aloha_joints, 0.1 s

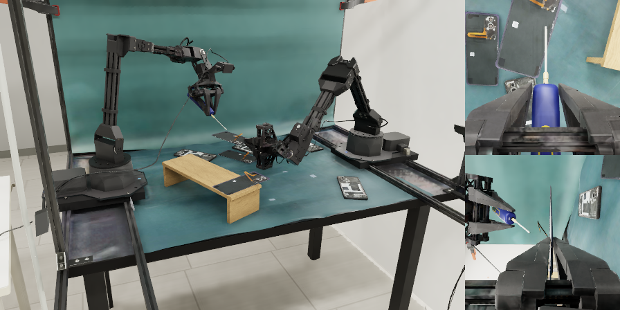R joints 21 40 9 95 -92 48, 36 -1 120, 95 30 -1, 0 -3 -100, 2. L joints 34 13 -1 -22 87 89, 158 101 201, -38 -11 -92, -59 80 15, 27. Camera -1128 477 553, 88 -31 -36, -33 -94 1
[0.595, 0.219, -0.024, -0.388, 1.522, 1.555, 0.44, 0.372, 0.700, 0.165, 1.658, -1.608, 0.842, 0.03]

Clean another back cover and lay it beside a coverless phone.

[0.512, 0.224, -0.019, -0.364, 1.494, 1.590, 0.00, 0.351, 0.707, 0.140, 1.676, -1.634, 0.833, 0.00]
